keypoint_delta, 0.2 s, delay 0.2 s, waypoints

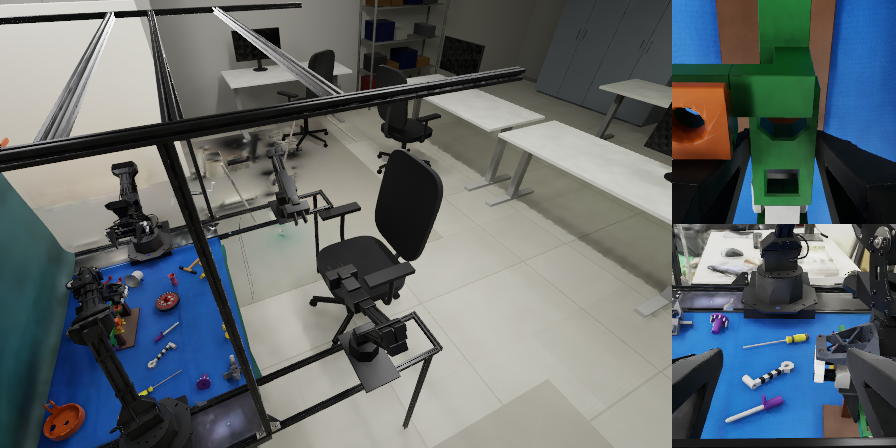R -823 883 956, 41 4 -91, -91 -2 -41, 66. L -867 1065 785, -1 100 1, -95 -1 -32, 32. Camera 1182, 0 63 77, 100 0 0

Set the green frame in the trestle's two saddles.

R500500500 L500511499530500511470500491
